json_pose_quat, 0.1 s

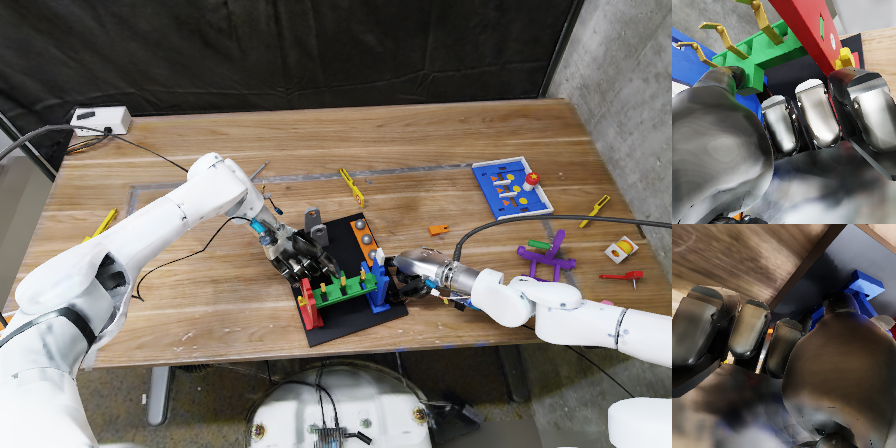R 423 -103 23, -9 56 -82, -98 -18 -1, 22, tips -17 -149 238, -16 -180 239, 3 -143 142, 23 -147 143, 40 -148 124. L 418 -7 102, -73 -68 -7, 1 9 -100, 12, tips -39 155 228, -40 176 229, -19 151 138, 1 153 133, 18 163 120. Camera 34 36 875, 55 -5 -83, -10 -100 0
{"right": {"position": [0.423, -0.103, 0.023], "rotation": [0.195, -0.734, 0.610, 0.224], "gripper": 0.022, "thumb": [-0.017, -0.149, 0.238], "index": [-0.016, -0.180, 0.239], "middle": [0.003, -0.143, 0.142], "ring": [0.023, -0.147, 0.143], "little": [0.040, -0.148, 0.124]}, "left": {"position": [0.418, -0.007, 0.102], "rotation": [0.289, -0.272, -0.680, 0.617], "gripper": 0.012, "thumb": [-0.039, 0.155, 0.228], "index": [-0.040, 0.176, 0.229], "middle": [-0.019, 0.151, 0.138], "ring": [0.001, 0.153, 0.133], "little": [0.018, 0.163, 0.120]}}

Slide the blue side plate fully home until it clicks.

{"right": {"position": [0.422, -0.103, 0.023], "rotation": [0.195, -0.735, 0.610, 0.224], "index": [-0.017, -0.180, 0.239]}, "left": {"position": [0.417, -0.008, 0.102], "rotation": [0.286, -0.274, -0.681, 0.616], "gripper": 0.018, "thumb": [-0.040, 0.153, 0.230], "index": [-0.040, 0.177, 0.229]}}
